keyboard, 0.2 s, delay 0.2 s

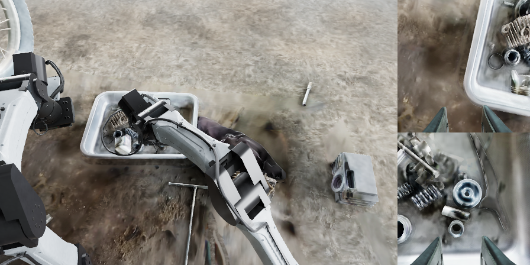R -111 742 519, 2 87 50, 100 -1 -2, 33. L -363 641 495, -9 91 40, 97 0 23, 30. Camera 830, 0 81 58, 100 0 0

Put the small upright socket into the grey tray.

R> d6 r13 s8 L> x1
